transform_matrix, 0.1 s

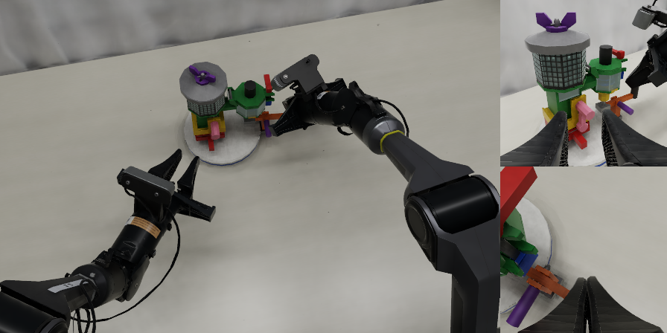R 528 -137 78, 56 33 -76, 51 -86 -1, 0. L 395 63 159, 85 -50 -17, -51 -86 0, 25. Camera -6 9 986, 42 -5 -91, -13 -99 0
right matrix: 0.657 0.509 0.556 0.528 0.384 -0.861 0.333 -0.137 0.648 -0.005 -0.761 0.078; gripper: 0.000
left matrix: 0.141 -0.511 0.848 0.395 -0.087 -0.860 -0.504 0.063 0.986 -0.002 -0.166 0.159; gripper: 0.025

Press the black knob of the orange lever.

right matrix: 0.666 0.511 0.543 0.525 0.388 -0.859 0.333 -0.137 0.637 -0.012 -0.771 0.065
left matrix: 0.141 -0.511 0.848 0.395 -0.087 -0.859 -0.504 0.063 0.986 -0.002 -0.166 0.159; gripper: 0.026
